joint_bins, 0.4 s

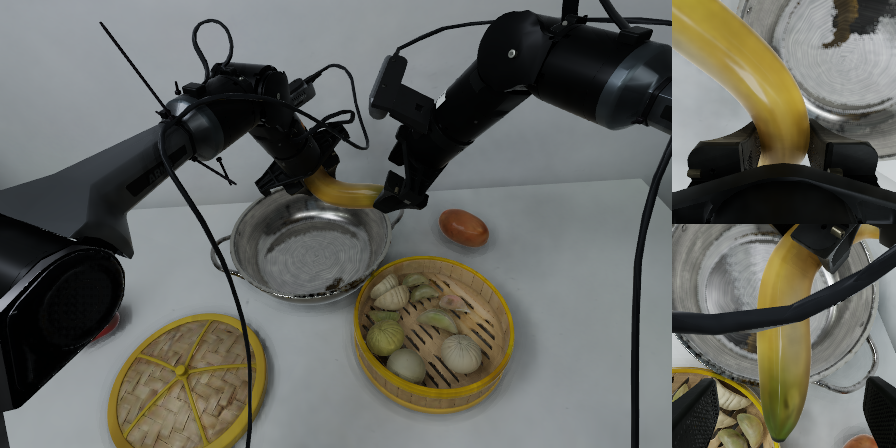R joints 27 109 -103 16 57 -53, 421 -28 224, 33 45 -83, 93 -32 19, 76. L joints -23 118 -110 -2 55 -50, 493 77 173, 44 -20 -87, -36 85 -38, 36. Camera 22 25 542, 71 4 -70, -1 -100 -7

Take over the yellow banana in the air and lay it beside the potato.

133 138 132 124 112 129 194 128 128 128 128 128 128 0
